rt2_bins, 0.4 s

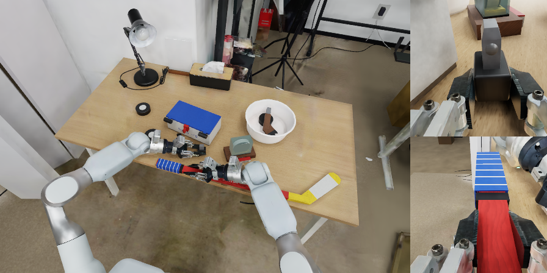R 507 37 42, -3 95 -32, 100 3 1, 28. L 640 2 10, 30 -92 -25, -95 -31 0, 27. Camera 30 -184 952, 58 17 -79, 28 -96 0

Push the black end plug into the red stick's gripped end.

0 128 128 128 128 128 128 255 123 154 153 138 120 134 255
